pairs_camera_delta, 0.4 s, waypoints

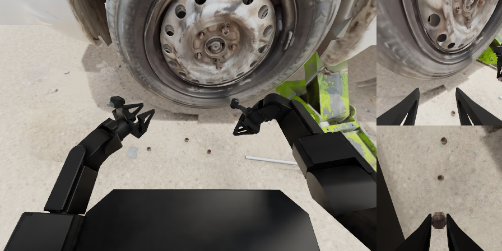R 192 24 665, -49 54 68, 39 -57 73, 20. L -142 -55 564, 57 -60 56, 82 44 -37, 50. Base. Camera 761, 0 -50 -87

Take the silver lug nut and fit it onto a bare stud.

R: position x=-62 y=-41 z=-70 rotation rx=-15.6 ry=-5.8 rz=+22.2 grip=-11 | L: position x=+58 y=+11 z=-52 rotation rx=+11.5 ry=+19.8 rz=+13.0 grip=-1 | base forward=+0 left=+0 turn_left=+0.0
